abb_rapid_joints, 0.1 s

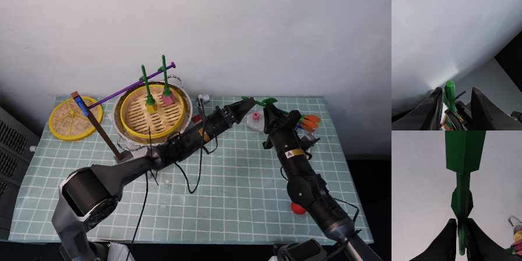R joints 21 57 -36 30 -16 76, 340 -209 337, 97 22 -6, -11 24 -96, 7. L joints -45 111 -74 18 -54 -76, 356 -150 349, 45 -83 31, -58 -1 81, 26. Camera -17 -15 849, 50 1 -87, 1 -100 0
T_ROB_R: MoveAbsJ [20.6,57.4,-35.7,30.2,-16.1,76.4], vmax, fine, tool0;
T_ROB_R: g_MoveTo 7.0;
T_ROB_L: MoveAbsJ [-44.9,111.0,-74.2,18.2,-54.3,-76.1], vmax, fine, tool0;
T_ROB_L: g_MoveTo 25.6;

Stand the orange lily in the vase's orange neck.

T_ROB_R: MoveAbsJ [20.7,57.3,-35.6,27.4,-15.8,79.2], vmax, fine, tool0;
T_ROB_R: g_MoveTo 0.0;
T_ROB_L: MoveAbsJ [-44.9,110.9,-74.1,17.9,-53.5,-75.6], vmax, fine, tool0;
T_ROB_L: g_MoveTo 26.8;
